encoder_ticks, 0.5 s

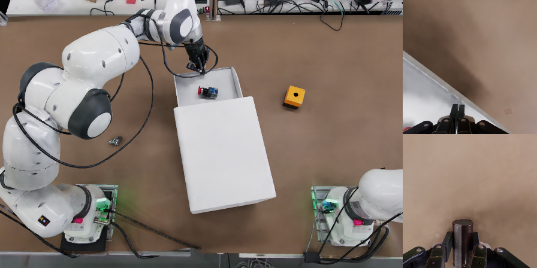R joints -21 9 -41 -161 35 168 -61, 119 -859 27, 0 0 -100, -57 -82 0, 30. L joints -38 39 4 -79 -24 113 -79, 533 49 171, -24 -21 -95, 81 -58 -8, 1. Camera -43 38 1056, 32 2 -95, 0 -100 -2
1812,2153,1579,212,2444,3959,1351,30,1617,2491,2095,1151,1770,3329,1152,1

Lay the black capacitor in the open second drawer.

1837,1843,1440,152,1687,3796,1847,0,1604,2397,2157,1084,1823,3314,1097,44
